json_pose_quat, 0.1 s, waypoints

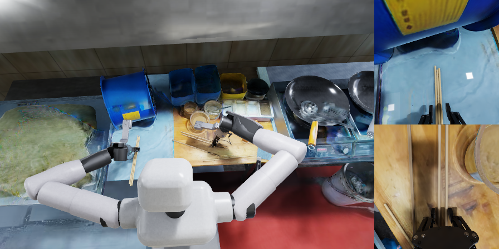R 414 -203 14, 7 17 -98, 91 -41 0, 29. L 391 247 35, 42 -4 -91, -9 -100 0, 29. Camera -137 -46 1193, 50 -1 -87, -5 -100 -2
{"right": {"position": [0.414, -0.203, 0.014], "rotation": [0.050, -0.835, -0.542, -0.076], "gripper": 0.029}, "left": {"position": [0.391, 0.247, 0.035], "rotation": [0.012, 0.976, -0.044, 0.215], "gripper": 0.029}}

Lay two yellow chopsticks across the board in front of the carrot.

{"right": {"position": [0.414, -0.205, 0.012], "rotation": [0.047, -0.834, -0.544, -0.075], "gripper": 0.008}, "left": {"position": [0.391, 0.248, 0.035], "rotation": [0.011, 0.976, -0.043, 0.213]}}
